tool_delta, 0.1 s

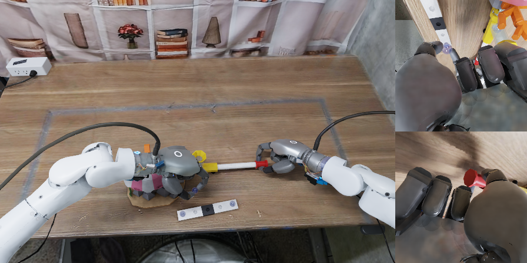R 201 848 458, -51 86 -7, 8 -3 -100, 17, tips -45 -151 231, -44 -177 231, -14 -138 140, 5 -143 133, 21 -150 124. L -5 770 332, 20 96 -19, 64 2 77, 14, tips -62 156 217, -62 179 218, -32 150 130, -10 154 129, 2 168 110. Camera 875, 0 82 57, 100 0 0

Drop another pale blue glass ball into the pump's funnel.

R500500500500500500483t500500500i500500500r500500500 L509531452500501501493m500500500
